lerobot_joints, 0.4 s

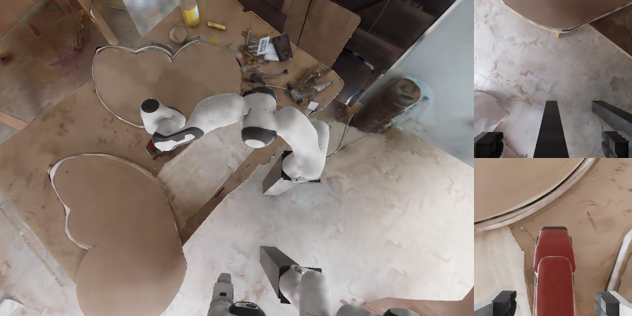R joints -10 36 5 -92 8 138 2, 729 -364 182, 20 13 -97, 52 -86 -1, 61. L joints 0 -38 0 -158 -1 120 45, 331 302 305, -1 -1 -100, 0 -100 1, 78. Camera 304 2 1289, 2 -25 -97, -100 -7 0
{"right_j1.pos": -10.0, "right_j2.pos": 36.4, "right_j3.pos": 5.2, "right_j4.pos": -91.7, "right_j5.pos": 8.1, "right_j6.pos": 138.3, "right_j7.pos": 2.0, "right_grip.pos": 79, "left_j1.pos": 0.3, "left_j2.pos": -37.5, "left_j3.pos": -0.3, "left_j4.pos": -157.8, "left_j5.pos": -0.9, "left_j6.pos": 119.6, "left_j7.pos": 45.2, "left_grip.pos": 100}

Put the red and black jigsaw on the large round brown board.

{"right_j1.pos": -10.3, "right_j2.pos": 38.6, "right_j3.pos": 5.4, "right_j4.pos": -92.1, "right_j5.pos": 8.2, "right_j6.pos": 141.0, "right_j7.pos": 1.4, "right_grip.pos": 79, "left_j1.pos": 0.3, "left_j2.pos": -37.5, "left_j3.pos": -0.3, "left_j4.pos": -157.8, "left_j5.pos": -0.9, "left_j6.pos": 119.6, "left_j7.pos": 45.2, "left_grip.pos": 100}
